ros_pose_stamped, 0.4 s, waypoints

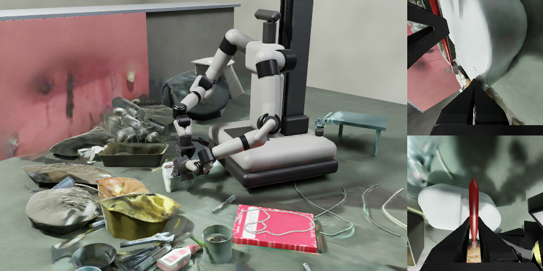R 389 14 100, 0 -1 -100, -3 100 -1, 15. L 464 74 81, 39 -73 -57, -9 58 -81, 0. Camera 911 1700 876, -32 -88 -34, -94 34 0
right_pose: {position: {x: 0.3888, y: 0.0140, z: 0.1001}, orientation: {x: -0.014, y: 1.000, z: -0.004, w: 0.000}}
right_gripper: {position: 0.0155}
left_pose: {position: {x: 0.4643, y: 0.0744, z: 0.0807}, orientation: {x: -0.129, y: 0.876, z: -0.438, w: 0.158}}
left_gripper: {position: 0.0000}

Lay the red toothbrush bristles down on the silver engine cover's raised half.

right_pose: {position: {x: 0.3905, y: 0.0142, z: 0.0890}, orientation: {x: -0.010, y: 1.000, z: -0.004, w: 0.000}}
right_gripper: {position: 0.0000}
left_pose: {position: {x: 0.4614, y: 0.0781, z: 0.0721}, orientation: {x: -0.133, y: 0.880, z: -0.430, w: 0.153}}
